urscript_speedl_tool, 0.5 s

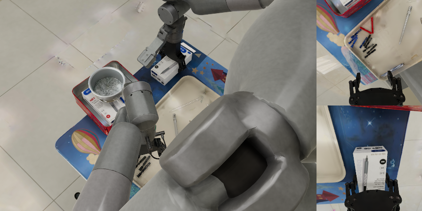R 50 973 738, 0 100 0, -75 0 66, 70. L -33 865 350, 0 100 0, 97 0 26, 70. Camera 1003, 0 86 50, 100 0 0

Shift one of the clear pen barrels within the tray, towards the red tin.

speedl(in_tool([0.044, -0.067, -0.071, 0.00, 0.00, 0.28]), a=5) # right
rq_move(0) # right
speedl(in_tool([0.000, 0.000, 0.000, 0.00, 0.00, 0.00]), a=5) # left
rq_move(0) # left
